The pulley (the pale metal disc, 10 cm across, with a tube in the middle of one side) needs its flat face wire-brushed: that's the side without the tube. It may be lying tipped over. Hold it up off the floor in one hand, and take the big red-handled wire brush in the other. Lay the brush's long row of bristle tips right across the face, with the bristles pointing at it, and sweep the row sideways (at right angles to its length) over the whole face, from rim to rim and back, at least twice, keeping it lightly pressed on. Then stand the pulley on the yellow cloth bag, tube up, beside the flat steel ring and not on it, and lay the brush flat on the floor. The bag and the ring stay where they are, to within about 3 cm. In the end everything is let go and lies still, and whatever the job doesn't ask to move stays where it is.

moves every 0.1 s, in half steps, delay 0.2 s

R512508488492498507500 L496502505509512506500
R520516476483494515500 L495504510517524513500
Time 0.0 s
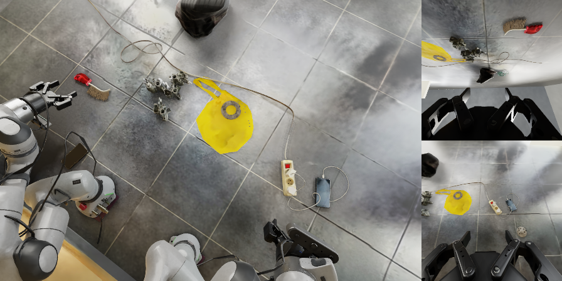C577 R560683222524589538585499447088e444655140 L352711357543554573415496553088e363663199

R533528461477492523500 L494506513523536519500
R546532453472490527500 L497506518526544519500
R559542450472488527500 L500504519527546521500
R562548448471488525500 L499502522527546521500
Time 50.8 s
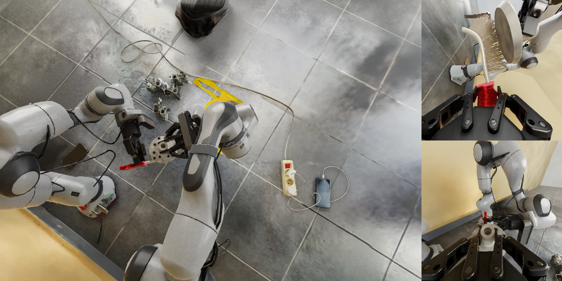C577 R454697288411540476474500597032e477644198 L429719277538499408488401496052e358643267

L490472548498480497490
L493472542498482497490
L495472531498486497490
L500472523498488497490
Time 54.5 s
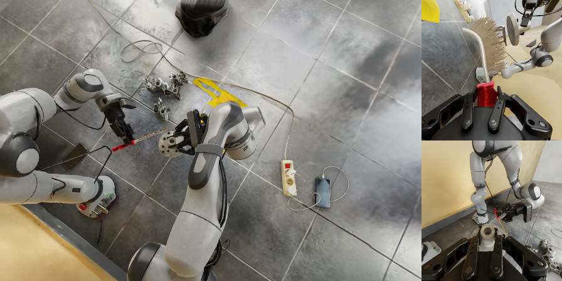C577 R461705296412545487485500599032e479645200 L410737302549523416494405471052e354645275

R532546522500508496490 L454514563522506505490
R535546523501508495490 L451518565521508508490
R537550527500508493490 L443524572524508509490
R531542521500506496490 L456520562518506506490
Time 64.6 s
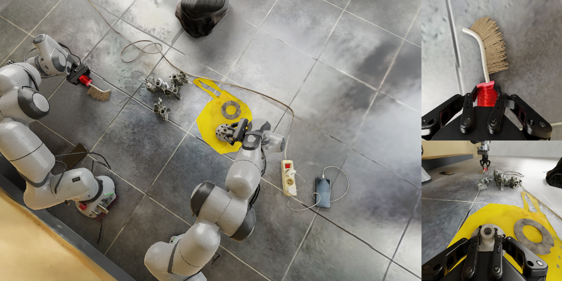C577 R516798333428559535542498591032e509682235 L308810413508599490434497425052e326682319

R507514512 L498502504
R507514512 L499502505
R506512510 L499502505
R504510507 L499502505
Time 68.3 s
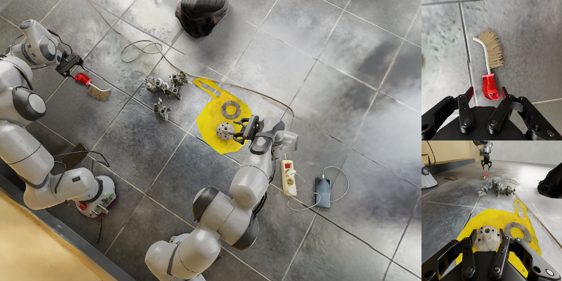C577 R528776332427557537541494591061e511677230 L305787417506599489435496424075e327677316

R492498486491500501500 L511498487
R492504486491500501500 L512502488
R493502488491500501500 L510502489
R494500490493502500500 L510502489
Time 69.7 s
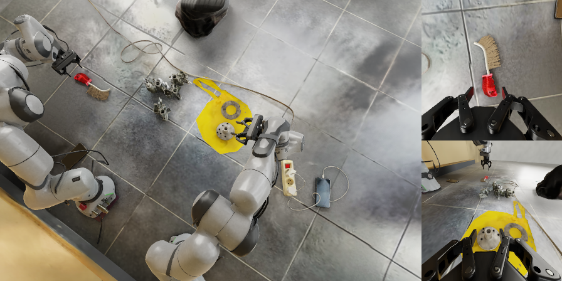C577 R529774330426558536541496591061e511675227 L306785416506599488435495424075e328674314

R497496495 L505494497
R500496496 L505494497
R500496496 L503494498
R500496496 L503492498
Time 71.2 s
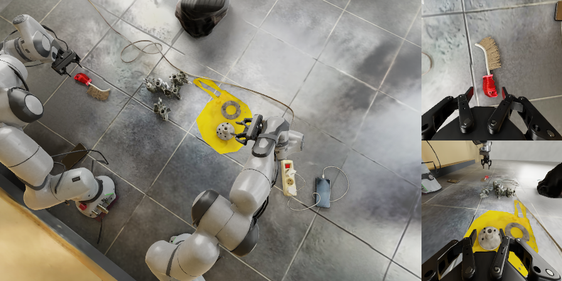C577 R528774330426558535541497591061e510674228 L306784416507599488435496424075e328674313

hold
hold
hold
hold
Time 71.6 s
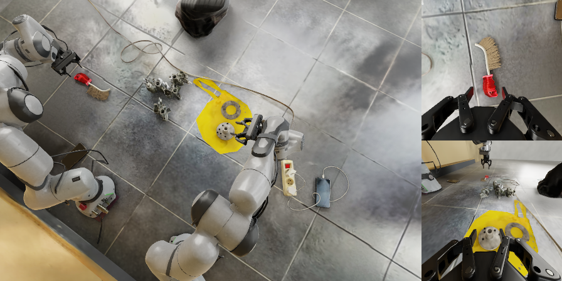C577 R528774330426558534541498591061e510674228 L306784416507599489435496424075e328673313

done
